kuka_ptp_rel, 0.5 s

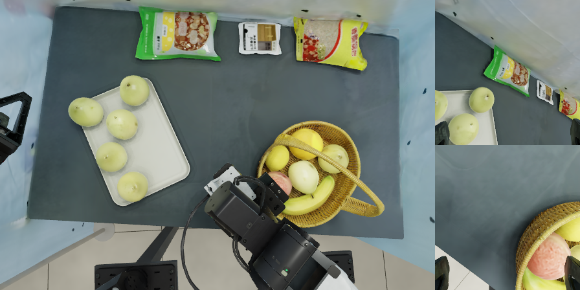R joints 47 80 66 -64 9 5, 209 -46 149, 26 4 -97, 64 -76 14, 88. L joints 30 81 87 -50 39 -15, 368 316 332, 80 -27 -53, 13 -79 60, 92. Camera 268 24 711, 10 -3 -99, -5 -100 2

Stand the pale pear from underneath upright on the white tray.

R: PTP_REL {A1 -8.14, A2 -11.17, A3 -8.63, A4 1.81, A5 1.41, A6 -15.34}
R: GRIP(88.9)
L: GRIP(93.1)
